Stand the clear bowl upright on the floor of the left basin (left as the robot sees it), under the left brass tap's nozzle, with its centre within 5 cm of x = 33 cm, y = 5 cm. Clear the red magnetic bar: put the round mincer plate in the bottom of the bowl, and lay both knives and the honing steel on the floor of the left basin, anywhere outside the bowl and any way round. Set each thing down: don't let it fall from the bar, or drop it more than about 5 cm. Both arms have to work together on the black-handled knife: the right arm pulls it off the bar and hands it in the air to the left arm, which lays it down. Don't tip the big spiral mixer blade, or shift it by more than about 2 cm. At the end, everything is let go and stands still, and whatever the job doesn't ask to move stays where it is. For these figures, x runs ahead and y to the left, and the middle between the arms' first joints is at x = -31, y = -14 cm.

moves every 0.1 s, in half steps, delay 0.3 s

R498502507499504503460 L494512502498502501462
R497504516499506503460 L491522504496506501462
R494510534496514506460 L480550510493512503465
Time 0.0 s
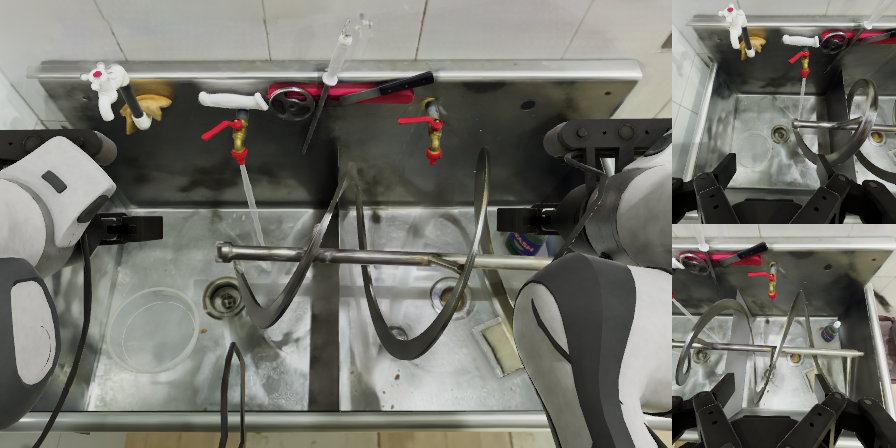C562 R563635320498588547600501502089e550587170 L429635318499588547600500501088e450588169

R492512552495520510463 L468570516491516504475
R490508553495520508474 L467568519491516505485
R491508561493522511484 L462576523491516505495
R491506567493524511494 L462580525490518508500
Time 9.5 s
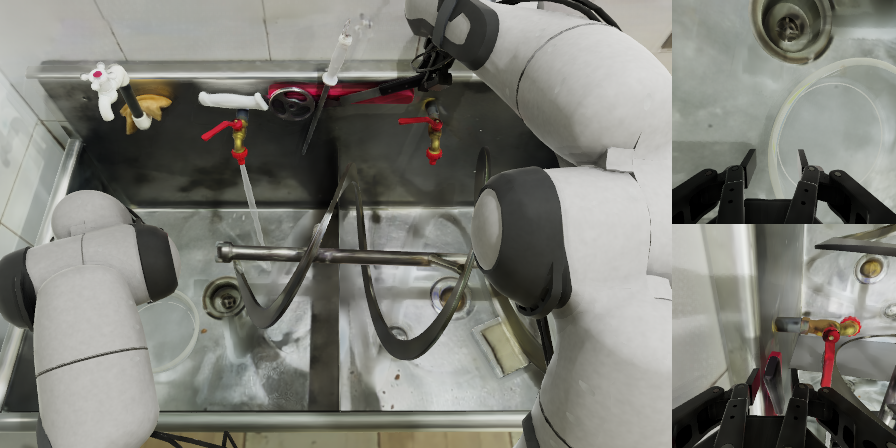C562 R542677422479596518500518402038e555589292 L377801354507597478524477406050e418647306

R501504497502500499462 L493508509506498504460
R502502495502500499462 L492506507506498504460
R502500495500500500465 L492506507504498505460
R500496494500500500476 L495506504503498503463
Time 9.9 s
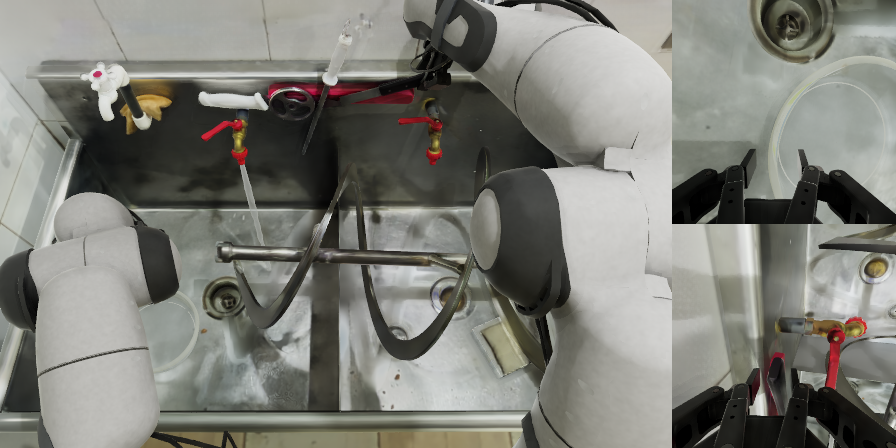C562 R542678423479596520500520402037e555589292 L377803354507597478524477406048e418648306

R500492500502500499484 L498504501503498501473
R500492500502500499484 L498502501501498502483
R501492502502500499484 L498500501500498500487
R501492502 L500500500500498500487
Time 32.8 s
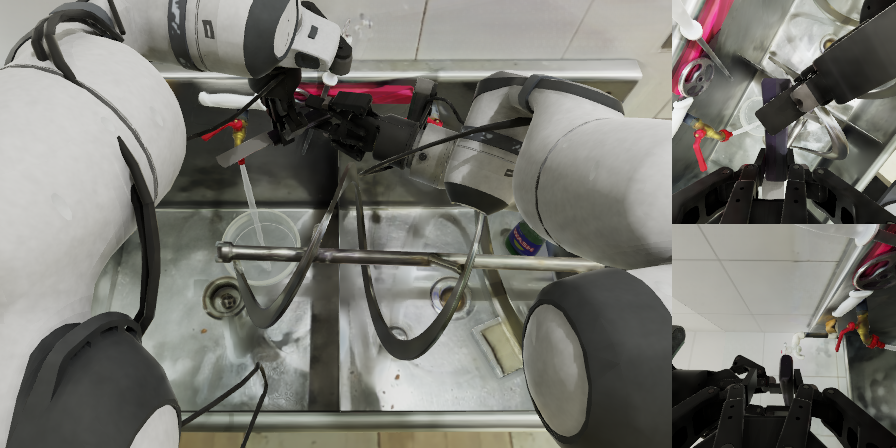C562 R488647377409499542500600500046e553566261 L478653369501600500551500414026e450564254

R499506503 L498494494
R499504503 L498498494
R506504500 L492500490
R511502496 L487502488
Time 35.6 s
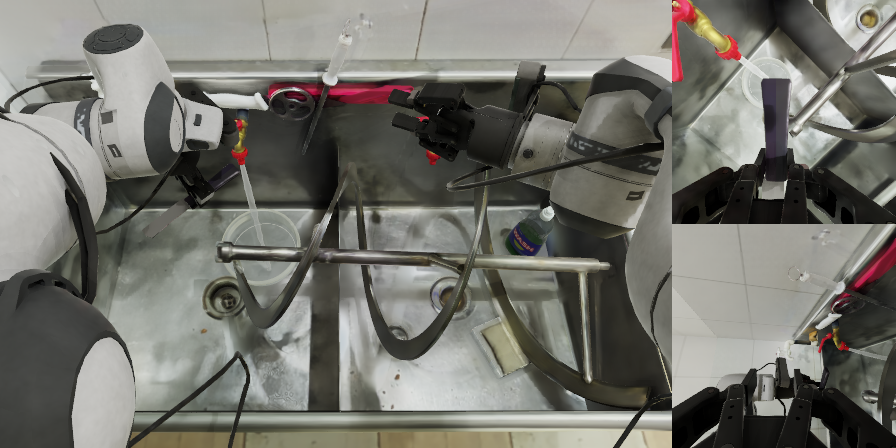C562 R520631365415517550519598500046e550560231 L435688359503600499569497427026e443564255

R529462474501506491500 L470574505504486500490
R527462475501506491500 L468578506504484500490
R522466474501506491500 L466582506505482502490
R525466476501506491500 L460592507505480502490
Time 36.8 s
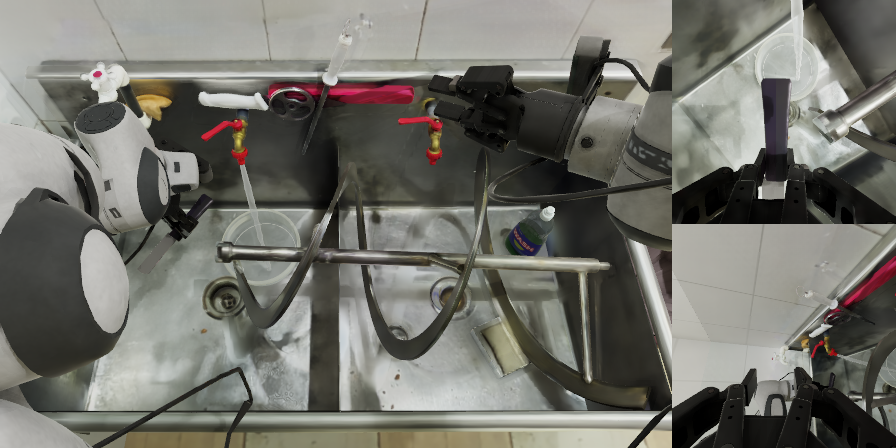C562 R531619359420526555530595499046e545561217 L419718358503600502583499444026e436572272

R497494493 L467574510503486503490
R497496493 L466580511503484501490
R498496494 L464584513504482500490
R499498496 L460594513505480502490
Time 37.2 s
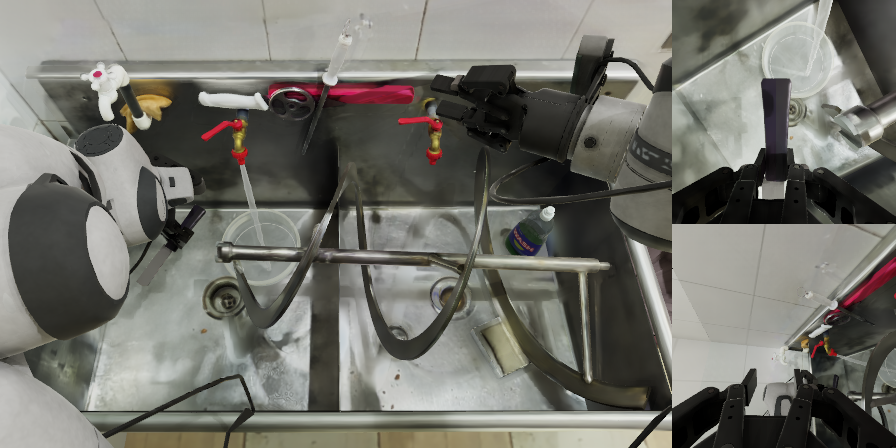C562 R532618358421526555531595500046e545562216 L414728357502600502587500450026e433577278

L468578512505486502490
L472586511503484501490
L474590512503484501490
L473600512503480501490
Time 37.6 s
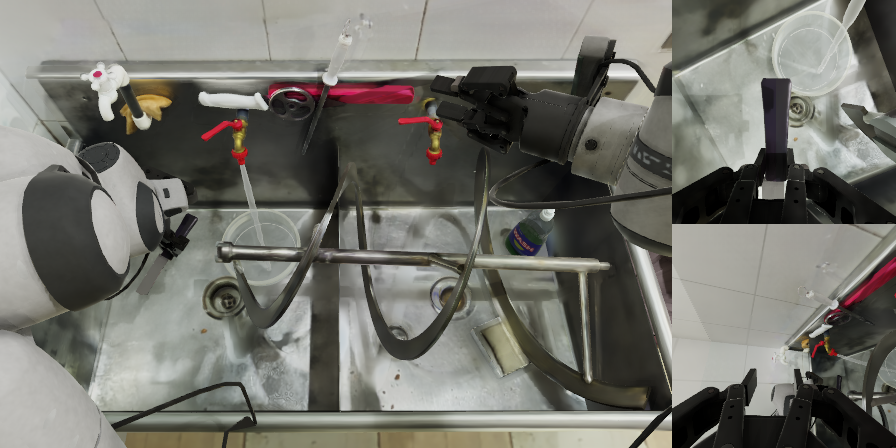C562 R531618357421526555531595500046e544562214 L409738356501600503591500457026e430583284

L476610511503480501490
L481618511503480501490
L485622512503480501490
L492592512503484501490
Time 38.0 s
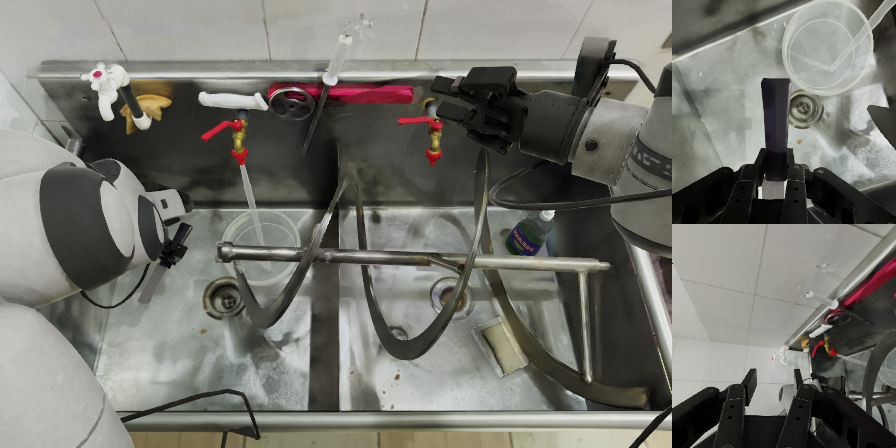C562 R531618357421526555531595500046e544562214 L404748356501600503594500465026e427590290

L493592511503484501490
L493594511503484501490
L493604511503482501490
L495586510503486501490
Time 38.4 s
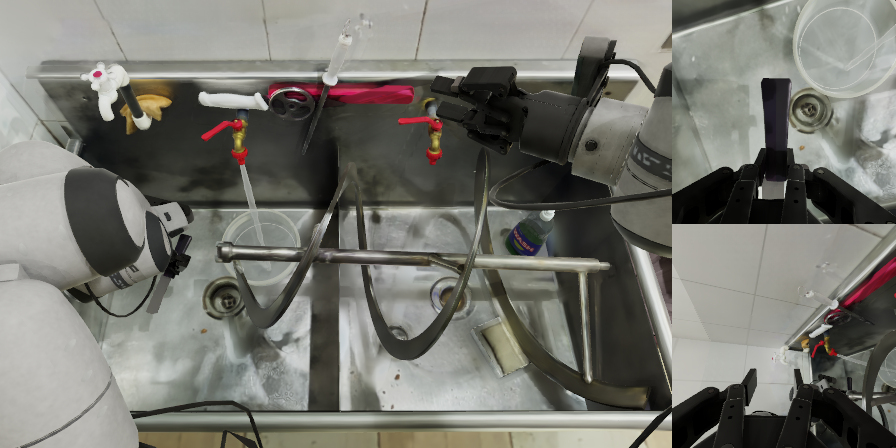C562 R531618357421526555531595500046e544562214 L402763355500600502597500474026e424602297

L495594510501484502490
L495598508501484502490
L495608508501482502490
L496590508503486501490
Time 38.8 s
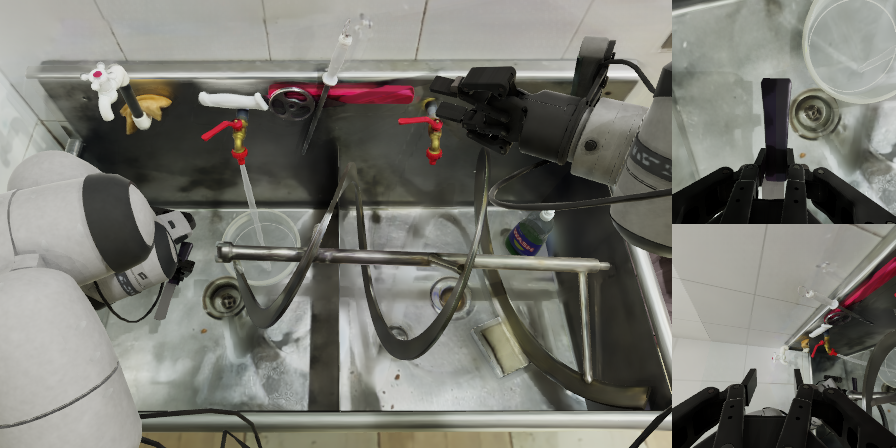C562 R531618357421526555531595500046e544562214 L402773355501600501598500480026e423610301

L496596508503486501490
L496600508501484502490
L496606508501482502490
L496586508501486504490
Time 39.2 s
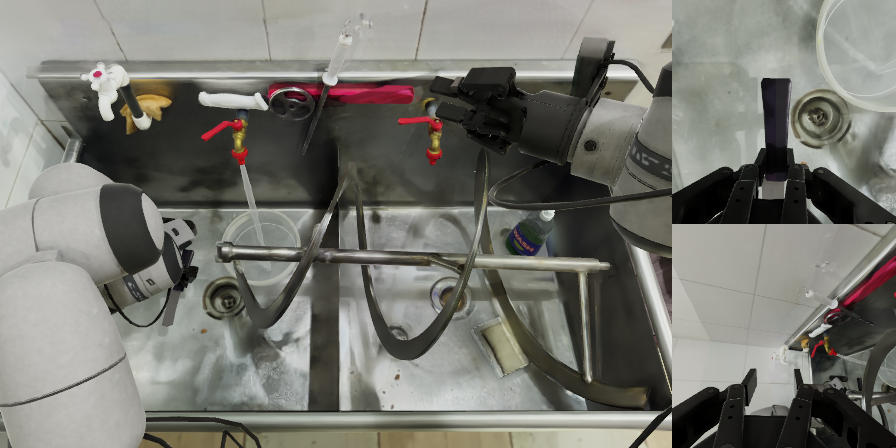C562 R531618357421526555531595500046e544562214 L401784355501600500599499488026e422620305

L498582507503490503490
L498576507503492503490
L498570507503492503490
L500566506503492503490
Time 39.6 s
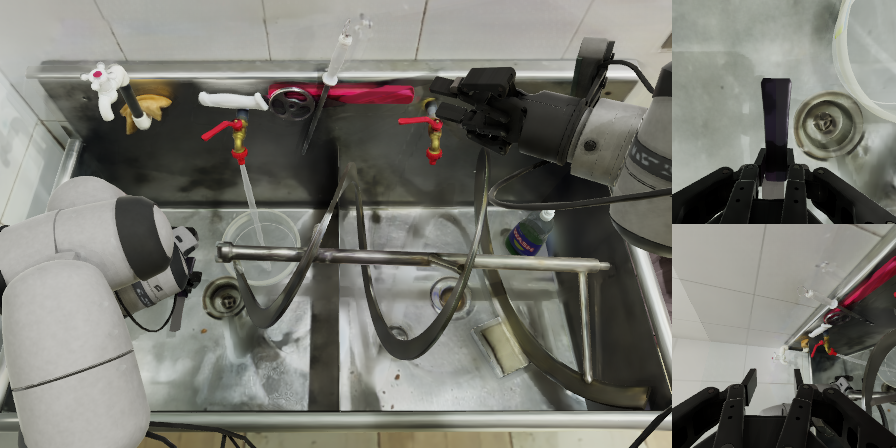C562 R531618357421526555531595499046e544562214 L400795355501600499600499495026e421630307

L500552506503494503490
L502548506
L501542504
L501540504
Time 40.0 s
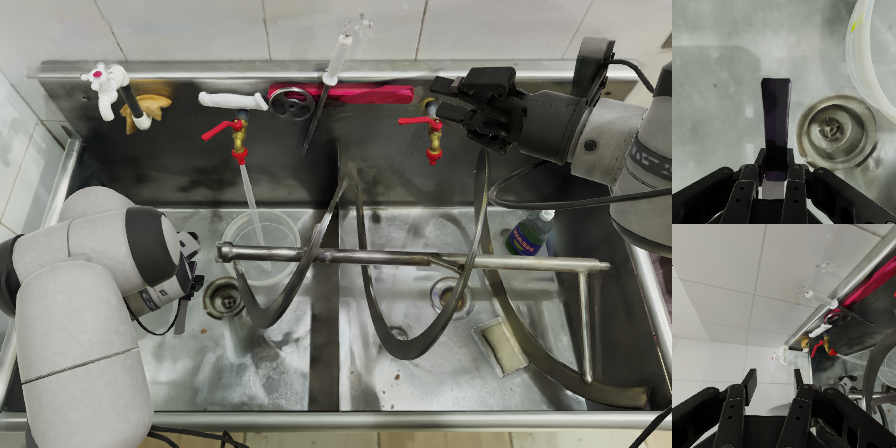C562 R531618357421526555531595500046e544562214 L400803355501600499600499498026e421637307

L503540501
L503538501
L502538499
L502536499
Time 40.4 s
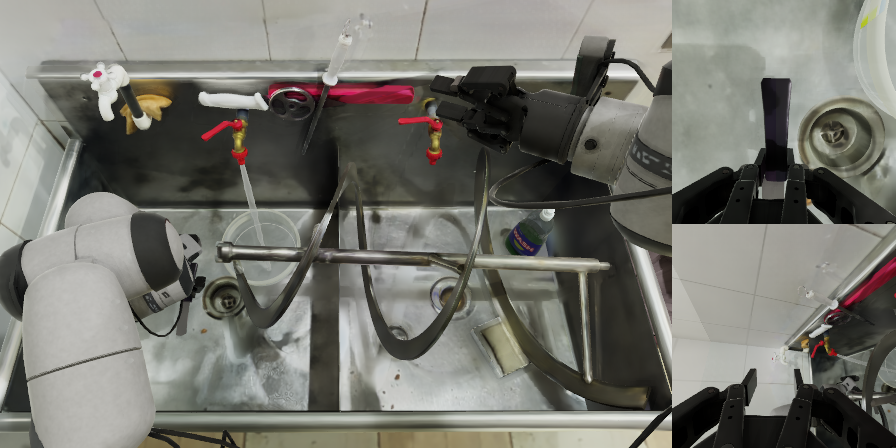C562 R531618358421526555531595500046e544562214 L399806356501600499600499499026e421641307

L504532499
L504526499
L504522500
L504518500
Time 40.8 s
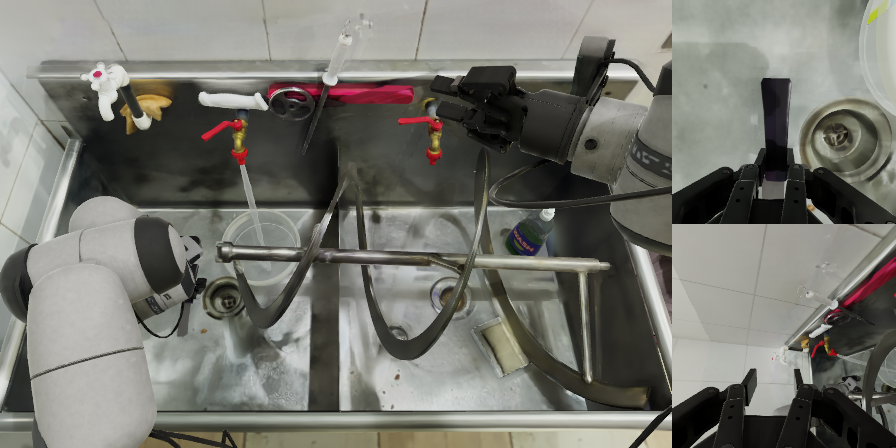C562 R531618358421526555531595500046e544562214 L399809356501600499600499499026e421644307

L504516499
L504516499
L504512499
L504506500
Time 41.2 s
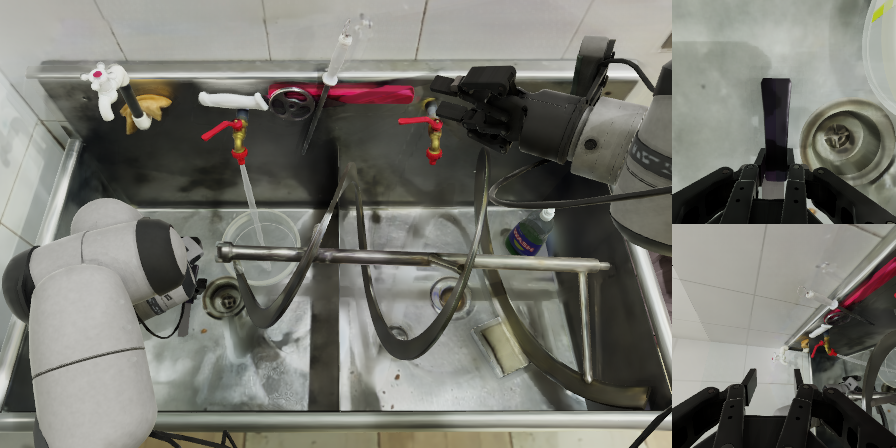C562 R531618358421526555531595500046e544562214 L399810356501600499600499499026e421645307

L501502502
hold
L498496501
L497496499
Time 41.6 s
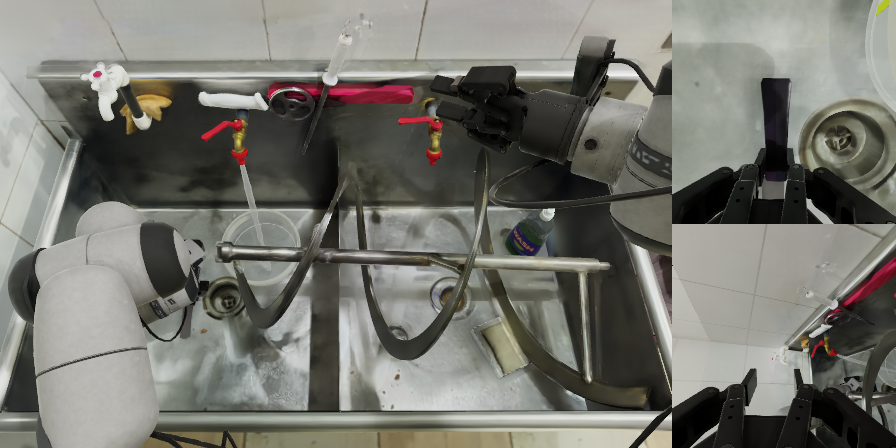C562 R531618358421526555531595500046e544562214 L400812356500600500600500500026e421647307

L499498498
L499498498
hold
hold
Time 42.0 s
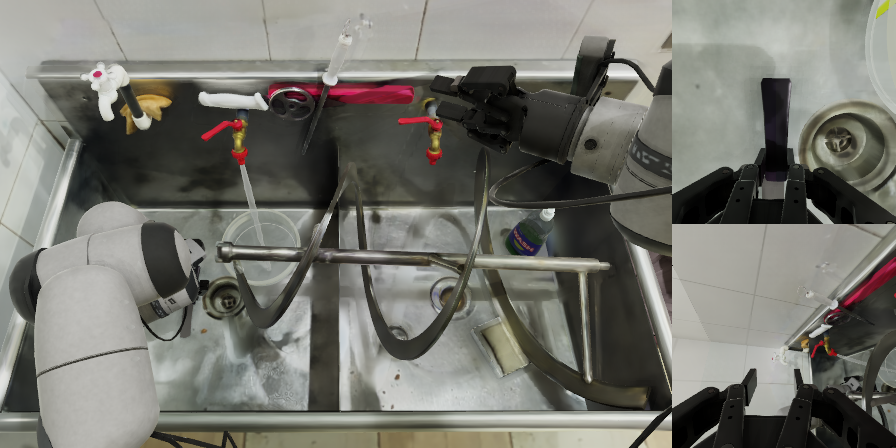C562 R531618358421526555531595500046e544562214 L400812356500600501600500500026e422647307

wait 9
L501498497497500499521
L501498497497498499521
L501498497497498499521
L501498497497500499514
hold
hold
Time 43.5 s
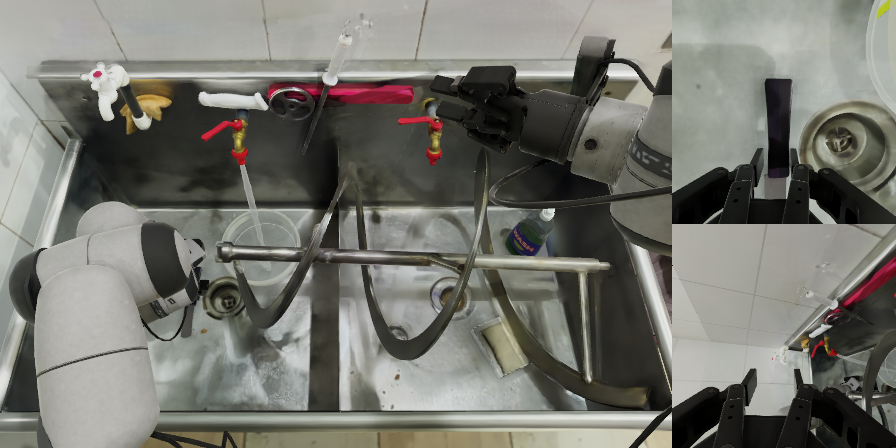C562 R531618358421526555531595500046e544562214 L400812356500600501600500500038e422647307

hold
hold
hold
hold
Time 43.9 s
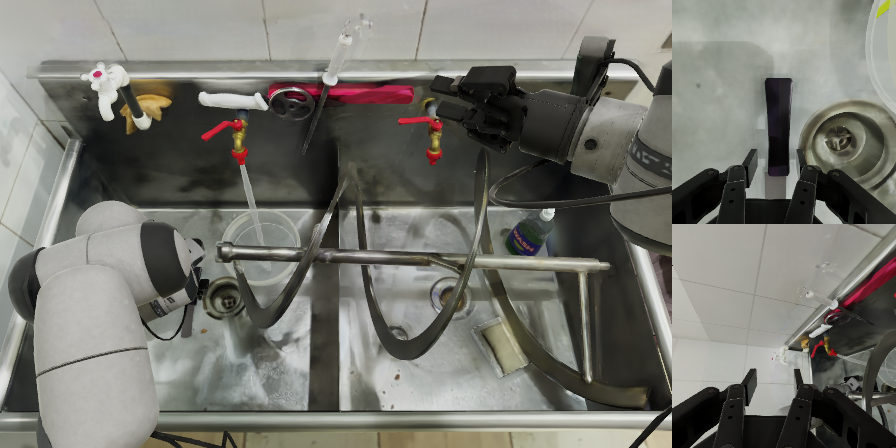C562 R531618358421526555531595500046e544562214 L400812356500600500600500500047e422647307

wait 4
L500490500
L500480500
L501452502
L504426499502500499500
L509392501506500500500
L515366501509500501500
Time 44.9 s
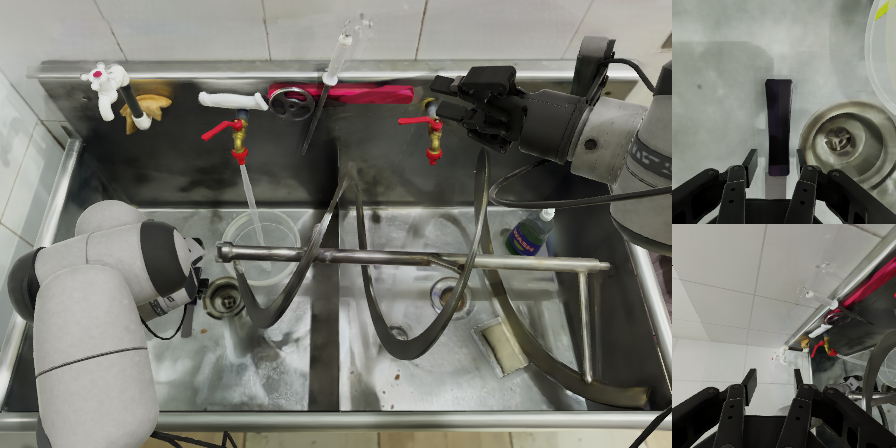C562 R531618358421526555531595500046e544562214 L400811356500600500600500500047e422646307

L524346506515502501500
L533336509521502499500
L538332509525502499500
L540332509527504498500
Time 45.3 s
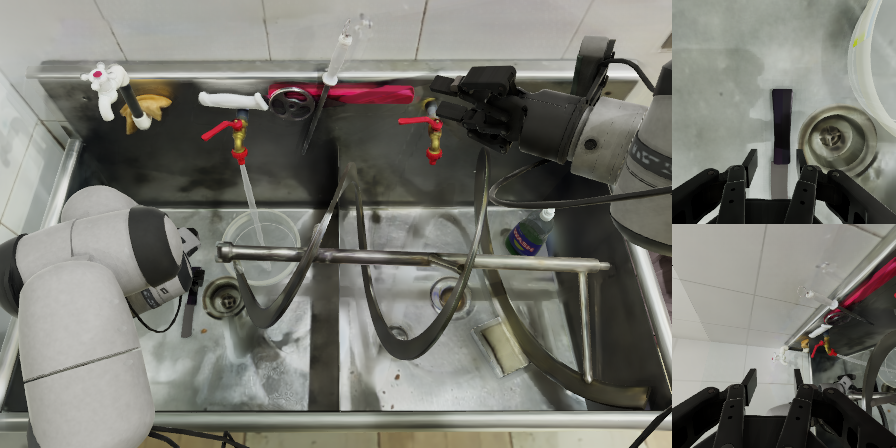C562 R531618358421526555531595500046e544562214 L399799359500600502600500500047e422635307

L535332508527504498500
L533332509528504500500
L529332510528506500500
L529332510529506502500
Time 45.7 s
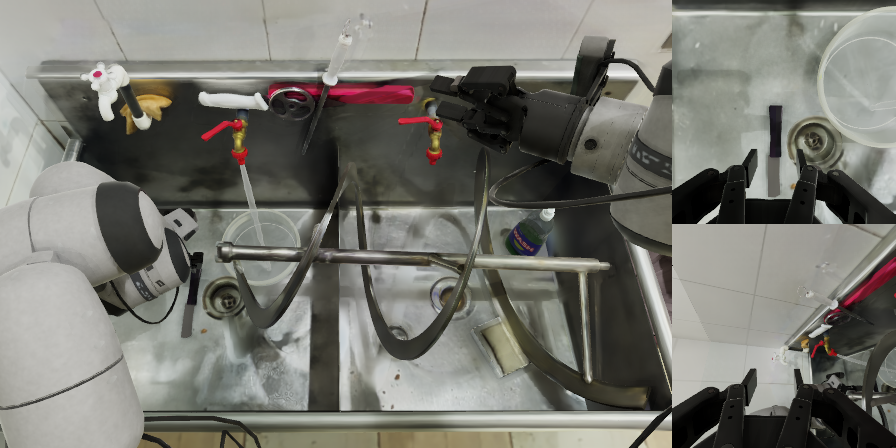C562 R531618358421526555531595500046e544562214 L404777363499599513600500500047e422615303

L529334510529508502500
L529334510527508503500
L540340509525508504508
L548346508523508504508
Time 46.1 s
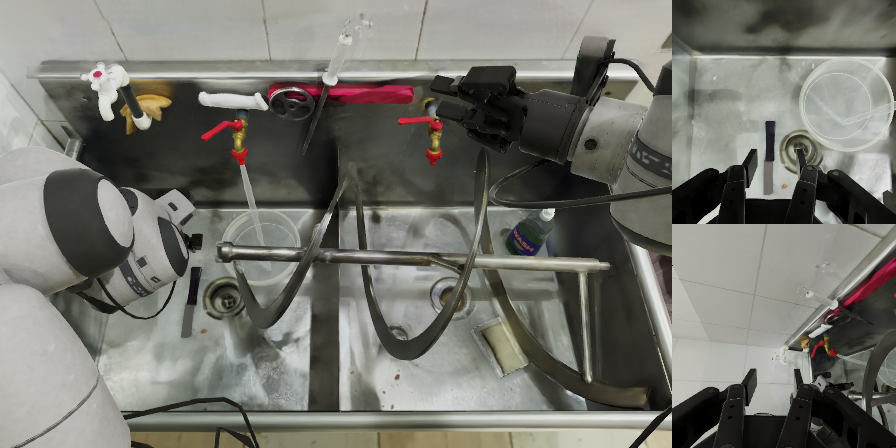C562 R531618358421526555531595500046e544562214 L409754368500597525600500500047e422598294

L565352503519510506506
L577360501517510506500
L587364499515508507500
L593366497513506506500
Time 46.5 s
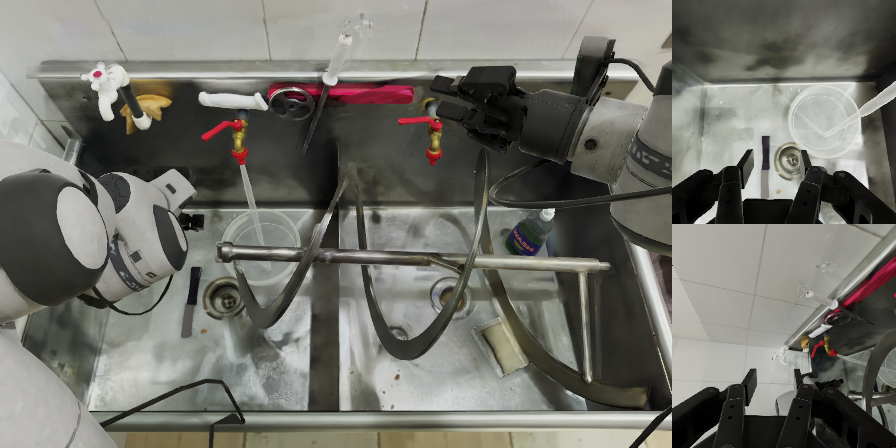C562 R531618358421526555531595500046e544562214 L416733371501594535600500496055e425584284

L596368500513506506500
L593370504513508506500
L592374512517510504500
L594382523521514505500
